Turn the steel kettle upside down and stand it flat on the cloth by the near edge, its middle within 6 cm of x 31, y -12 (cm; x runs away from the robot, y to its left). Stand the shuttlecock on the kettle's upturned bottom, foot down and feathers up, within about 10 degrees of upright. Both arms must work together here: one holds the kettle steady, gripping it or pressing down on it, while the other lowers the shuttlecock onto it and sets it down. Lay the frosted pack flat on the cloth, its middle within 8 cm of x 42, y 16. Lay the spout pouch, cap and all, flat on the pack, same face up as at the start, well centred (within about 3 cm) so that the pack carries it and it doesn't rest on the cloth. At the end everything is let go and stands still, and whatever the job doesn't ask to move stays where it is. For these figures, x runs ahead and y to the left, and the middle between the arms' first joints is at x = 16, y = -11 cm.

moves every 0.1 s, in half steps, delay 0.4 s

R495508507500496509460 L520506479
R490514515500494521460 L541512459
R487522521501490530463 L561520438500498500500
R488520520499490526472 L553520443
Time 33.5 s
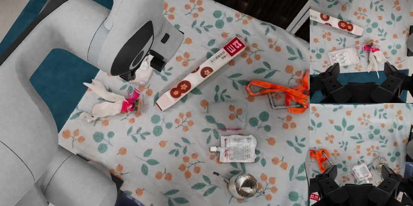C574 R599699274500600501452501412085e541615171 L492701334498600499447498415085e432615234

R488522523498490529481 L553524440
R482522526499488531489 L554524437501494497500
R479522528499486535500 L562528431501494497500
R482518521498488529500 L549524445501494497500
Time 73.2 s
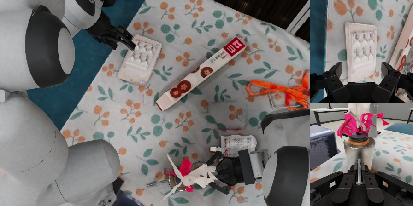C574 R530762269407534487486500599005e566625253 L477756371554582479576442471075e443617304

R502504499 L501496497
L501496497
L501496497
R509498500499500498530 L498496501
R516494500499500498530 L497496502
R539478512503498498528 L495498503
R557456523507496501519 L496500505
R570444530512492500511 L494500506
R559426545521488500500 L492500507
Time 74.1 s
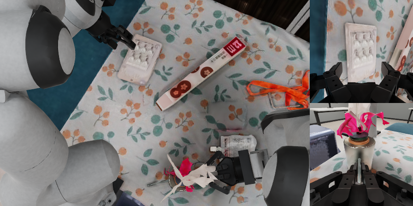C574 R531763269407535487486500599012e566625253 L477756371554582479576442471075e443617303

R543410556531484501500 L492502509
R526412550527484503500 L492502507
R514414554531480501500 L494502506
R509418557532478500500 L495504503
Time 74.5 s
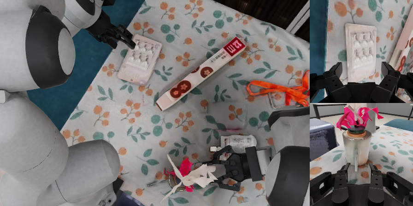C574 R538763273409540487485496599035e567624252 L477755371554582480576442471075e444617303

R507428549528478500500 L495504503
R501432555529476498500 L495504503
R499438560530476497500 L495504503
R499444556528476496500 L497504502
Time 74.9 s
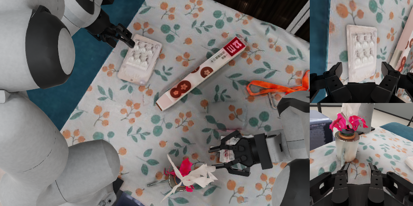C574 R542755283411544488478482596035e567620246 L476755372554582480577443471075e443617303

R499450563528476493500 L498504501
R499454567528474493500
R500456564528474493500
R495460569527474491500
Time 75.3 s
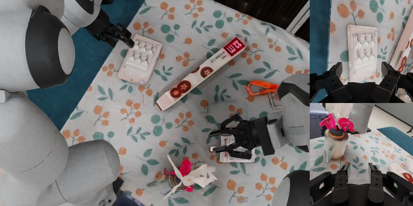C574 R542748294413548488470467590035e566618243 L476755372553582480577443471075e443617303

R495466572527474491500
R494472567526474492500
R492480571526472492500
R489486575526470490500
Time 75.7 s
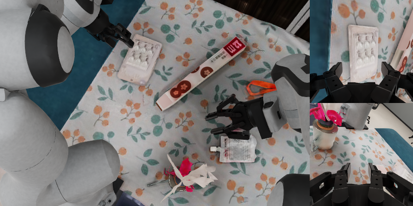C574 R540744306416553488460455580035e564618243 L476756372553582480577443471075e443617304

R490490572525472491500
R487492574525470491500
R485494575525470491500
R487496571523472492500
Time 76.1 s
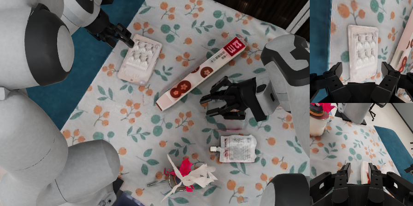C574 R536740318419558488451446568035e562619245 L476756372554582479576442471075e443617304

R484500573524470489500
R480502575524468489500
R484502566522470490500
R478506567524470489500
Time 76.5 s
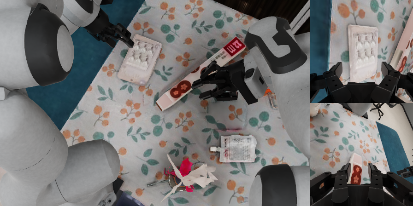C574 R531740330423563487441439553035e559622249 L476756372554582479576442471075e443617304

R475510567526468490500
R481508556522472490500
R476514555522468490500
R471518555524466489500
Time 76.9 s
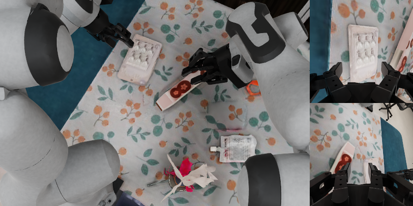C574 R524741341428568486433436536035e557626255 L476756372554582479576442471075e443617304

R480514546519470489500
R475518542519470489500
R474520535519470489500
R477520533520472491500
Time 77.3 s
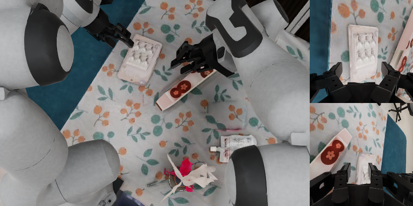C574 R517745349432572486426435518035e553631260 L476756372554582479576442471075e443617304

R493510525514480492500
R499506519512482493500
R504502516509484492500
R505500513509484492500
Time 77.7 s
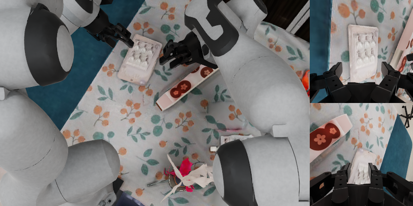C574 R508750354437576485423437500035e550636264 L476756372554582479576442471075e443617304

R505498513508486493500
R507496512508486493500
R509496511506488494500
R511494512506490494500
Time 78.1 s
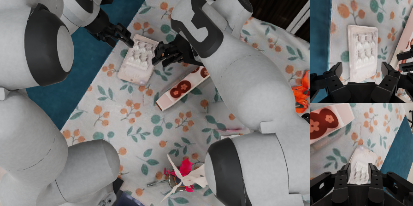C574 R503753356440579485422438489035e547639266 L476756372554582479576442471075e443617304

R513494511506490494500
R515492510506490494500
R519490510503492494500
R521486509502494495500
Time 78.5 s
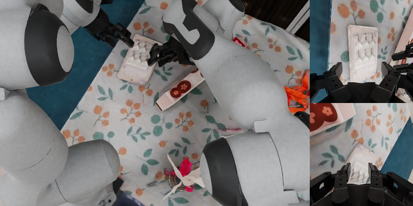C574 R500756357442580484422440483035e545640267 L476756372554582479576442471075e443617304

R524484510
R526482510
R528482509
R527482508
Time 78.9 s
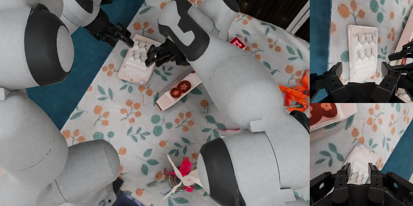C574 R498757357443581485422441478035e545641267 L476756372554582479576442471075e443617304

R525484507
R519486501
R510488497
R502490492
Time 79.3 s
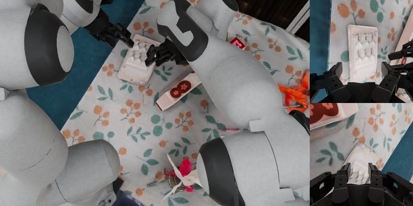C574 R499757358444582485422442477035e545641267 L476756372554582479576442471075e443617304

R495492491
R493494492
R494494494
R500496496
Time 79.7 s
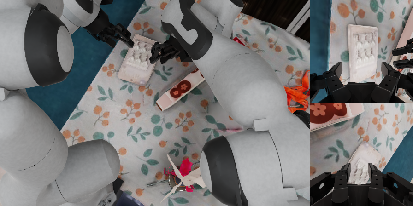C574 R502756359445582485421443476035e546641267 L476756372554582479576442471075e443617304

R503498496
R505500497
R504500495
R504502495
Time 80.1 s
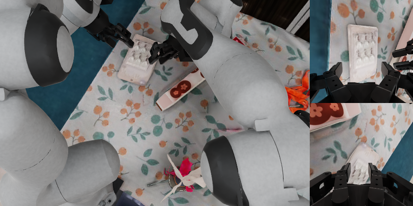C574 R501755359445582484421443477035e546641267 L476756372554582479576442471075e443617304

R504502495
R503502496
hold
hold
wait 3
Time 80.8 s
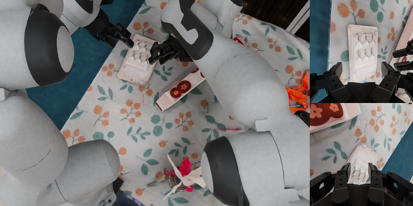C574 R501755358445582484421443477035e546641267 L476756372554582479576442471075e443617304

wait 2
R500520500500500500487 L500518500500500500460
R502536499500500500487 L500534500500500500460
R503548501500500500490 L501544502501500502460
R501548506 L500546504501498502460
R500548512 L502546508501498502469
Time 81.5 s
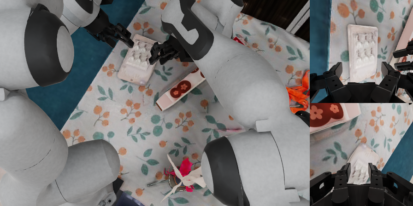C574 R502755358445582484421443478033e546640267 L476756372554582479576442471073e443617304

R498544513 L503544510502498499478
R495540516 L504542511502498499488
R494538517506500503500 L504540511
R492530518506500503500 L505532513
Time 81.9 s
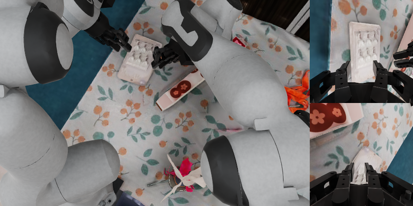C574 R502759356446582482421443479022e546641268 L475759371554582479576443471039e442618306

R490530519505500504500 L506530515
R489530518505502504500 L505530518
R488528520505502504500 L505528518
R488526520505502504500 L505526518
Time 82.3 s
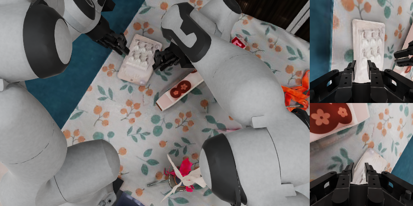C574 R503763356446582482420444478022e546643269 L475763370553582479576443471022e441620308

R488522520506500506500 L506524519
R487518521506500506500 L506522519
R487516521506502506500 L507518521
R487514521506502506500 L507516521
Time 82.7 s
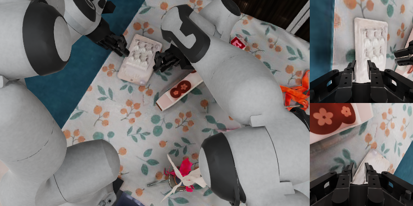C574 R504765355447583482420444478022e546644269 L475765370553582478576443471022e441621309

R487514521506502506500 L507516521
R487514519503502505500 L507516521
R493510516 L508514518
R496506514 L507512512
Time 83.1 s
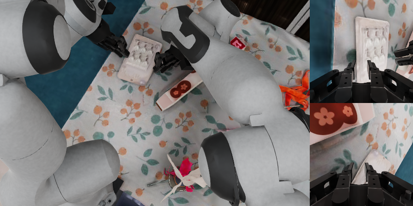C574 R504766355447583482420444478022e546644270 L475766370553582478576443471022e441621310

R499500510 L504506507
R500496504 L502502503
R499496498
R498496497
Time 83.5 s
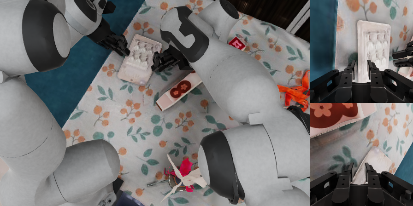C574 R502768357445582484421443478022e546646271 L475767372554582480577443471022e440622312

R499498494
R500498496
R502498495
R502498495
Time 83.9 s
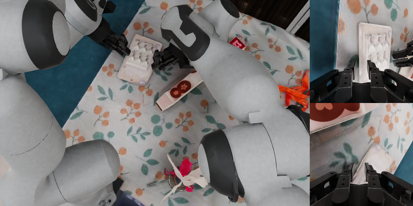C574 R502768359445582484421443478022e546647271 L476768372554582480576442471022e440623313

R502498495
R502498495 L496500497
R502498495 L495500498
R502498495 L495500498
R502498495 L502500495
R502498495 L508500493
R502498495 L513500490
R503498496 L521500488
R503498496 L526500485
R503498496 L527500483
R503498496 L526500481
R503498496 L527500478
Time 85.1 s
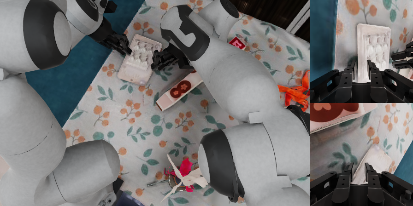C574 R502768358445582484421442478022e546647271 L477768372554582480576442471022e440623313

R500500500 L500500500
hold
hold
hold
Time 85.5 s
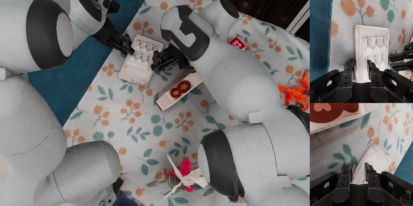C574 R502768358445582484421442478022e546647271 L479768372554582480576442471022e441623313

R497500502 L499500498
R495500503 L502500495
R494500506 L503500494
R492500507 L504500491
R489498509 L508500489
R488498511 L508500486
R490498510 L508498486
R491498512 L508498486
R492500511 L508498486
R492500511 L508500486
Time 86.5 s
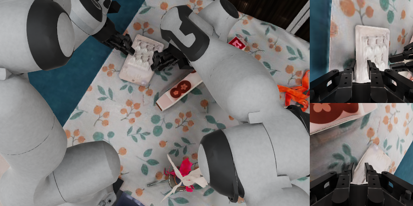C574 R502768358445582484421442478022e546647271 L479768372554582480576442471022e442623313

R494486510 L508488486
R494474510 L508478486
R493460508 L508466486
R494450506 L509456488
R496460505 L509460488
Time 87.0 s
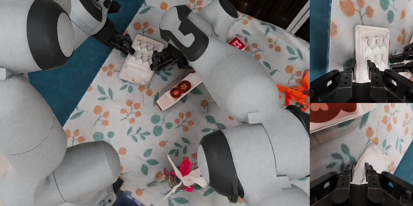C574 R501767358445582484421442478022e546647271 L479768372554582480576442471022e442623313

R497476502 L512466484
R499492498 L513474481495500498500
L512480480493500499500
R501504497 L513482481492500498500
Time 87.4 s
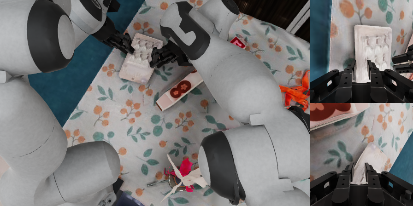C574 R501763359444581484422442478022e546645270 L479766373554582482577443470022e442622311

R501504497 L513482481492500498500
R499504498 L512484484495500498500
R495502498 L510486485
R491500500 L508492489
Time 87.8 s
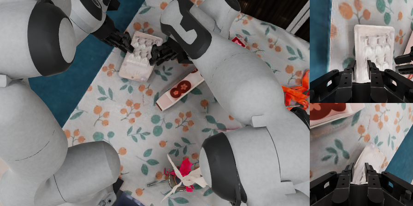C574 R501760359444581485422442478022e546644269 L479764373553583482577444470022e443620310

R491500500 L508496489
R490498503 L507500492
R489498504 L506502494
R489496504 L506504494
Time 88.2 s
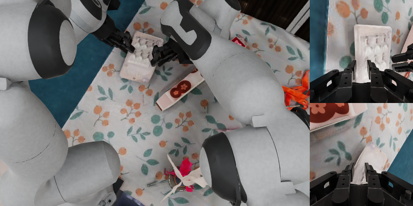C574 R502761359445582484421443478022e546644269 L479762372553582481577443472022e443620308

R487496505 L505504497
R487496505 L505504497
R488496507 L505504497
R488496507 L505504497
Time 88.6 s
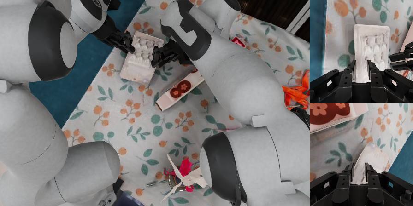C574 R502761358446582483421443478022e546644269 L480762371553582481577443472022e444619307

R488496507 L505504497
R488496507 L505504497
R488496507 L505504497
R488496507 L505504497
R474496482501496502500 L491504473499504498500
R462496457501494502500 L479504450499506498500
R449494434504492503500 L467504429499508498500
R441490420504490503500 L460502417501510497500
R438486418506490503500 L456500414501510497500
R440484417509490504500 L458498413503510496500
R441484419509490504500 L459498415503512496500
R443482419510490506500 L459500415503512496500
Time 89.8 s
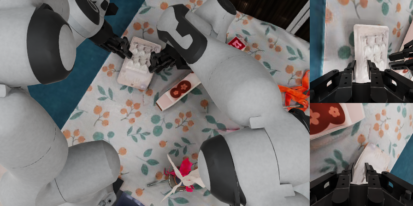C574 R499763353446582480421443478022e545642268 L477762365553582479578443472022e443618305

R444482421510492506500 L459500415503512496500
R442482422510492506500 L459500415503510496500
R443482424510492506500 L457500416503510496500
R443482427508492507500 L458500418503510496500
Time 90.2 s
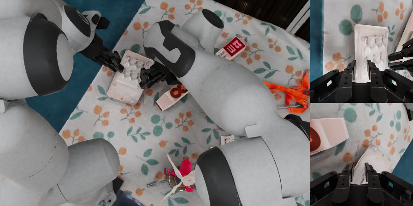C574 R492763340449582476422443474022e543637263 L470762354552582477577443470022e443614299

R455482449509496508500 L469500442503510496500
R459486456509496508500 L473502448503508496500
R464488465509496508500 L477504455503508496500
R463490468508496507500 L477506455503508496500
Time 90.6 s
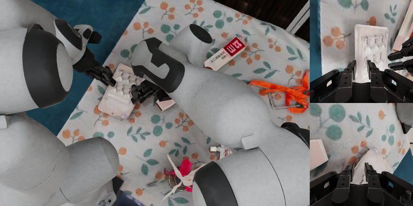C574 R486763327450583473423444469022e541632258 L464762342551582476576443468022e444612293

R469488481510498506500 L482504469504506495500
R475496491510500506500 L486512478504506495500
R478502501510502506500 L490520487504504495500
R480508505508502507500 L492526491503504496500
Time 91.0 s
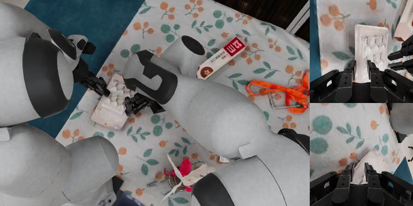C574 R481763318451582471425443467022e540629255 L460762334550582474575443466022e445610288

R482510508508502507500 L493528495
R482514513508502507500 L490532499
R483516514508502507500 L489536501
R482514517508502507500 L490534503
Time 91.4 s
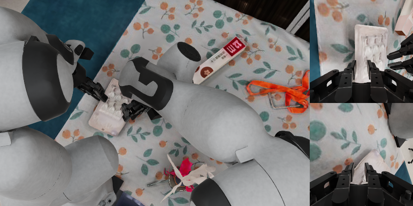C574 R480764315451582471425444466022e539628254 L459762330550582474574443465022e445610287

R483514519508500507500 L489534504
R483514519508502507500 L490534506
R482510521508502507500 L491530508505502497500
R482508521508502507500 L491528508505502497500
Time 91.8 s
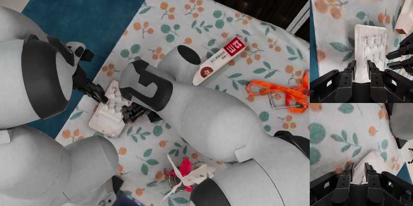C574 R480765313451582471425444466022e539629254 L459763329550582473574443465022e445610288

R483506523508502507500 L492526509505502497500
R483504523508502507500 L492524509
R483506523508502507500 L492524509
R485504522508502507500 L492522509
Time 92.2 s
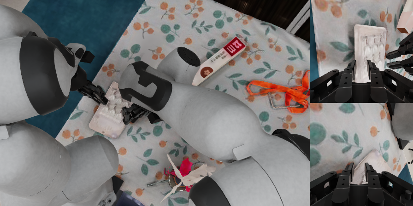C574 R480767313451582471425443466022e539629255 L459765329550582473574443465022e444611289

R488504520507502505500 L495516507
R491504517 L500510504
R492504514 L502504503
R493504513
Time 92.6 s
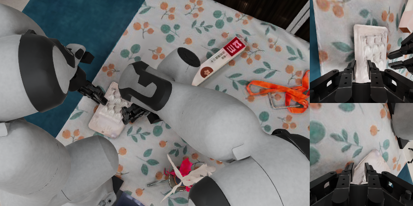C574 R479767314450582472425443465022e539629255 L458766329550582474574443463022e443611290

R493504513 L504498503
R493504513 L504498503
R493504513 L505498502
R493504513 L505498502
